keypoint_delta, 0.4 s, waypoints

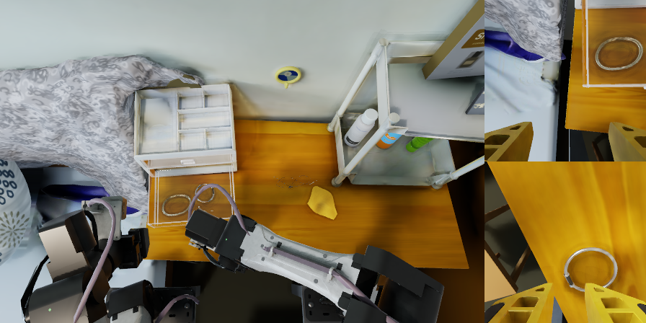R -10 768 53, -1 100 0, 32 0 95, 21. L -247 658 75, -3 88 47, 100 0 7, 54. Camera 807, 0 94 34, 100 0 0

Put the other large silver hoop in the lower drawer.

R502510499502499494507499502 L500500500505500501496500500
